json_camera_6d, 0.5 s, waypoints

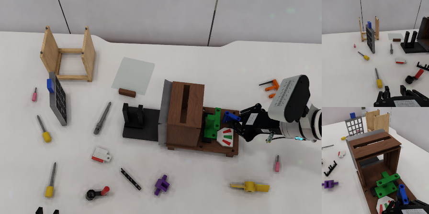R 168 34 793, -61 1 79, 49 -78 39, 9. L -231 220 689, 13 -44 89, 99 13 -8, 29. Camera 776, 0 -46 -89
{"right": {"position": [0.168, 0.034, 0.793], "rotation": [-0.618, -0.630, -0.471, 0.495, -0.777, 0.390], "gripper": 0.009}, "left": {"position": [-0.231, 0.220, 0.689], "rotation": [0.082, -0.888, -0.453, 0.988, 0.133, -0.082], "gripper": 0.029}}

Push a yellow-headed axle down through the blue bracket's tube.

{"right": {"position": [0.167, 0.033, 0.793], "rotation": [-0.616, -0.630, -0.472, 0.494, -0.776, 0.392], "gripper": 0.000}, "left": {"position": [-0.246, 0.222, 0.707], "rotation": [0.030, -0.887, -0.460, 0.999, 0.047, -0.025], "gripper": 0.030}}
